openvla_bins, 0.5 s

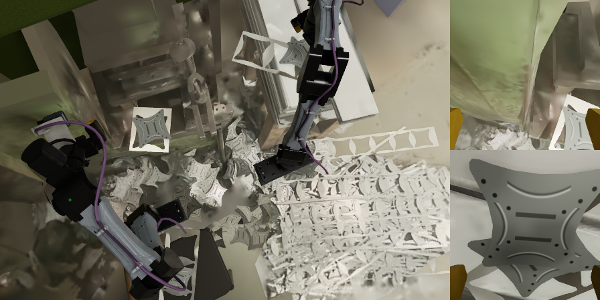R 285 -375 1023, 8 18 98, 50 84 -19, 93. L -397 -48 772, -33 -63 70, 92 -39 8, 93. Camera 1759, 0 -21 -98

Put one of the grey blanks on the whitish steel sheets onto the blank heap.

129 128 130 128 129 130 255 128 128 128 128 128 128 255
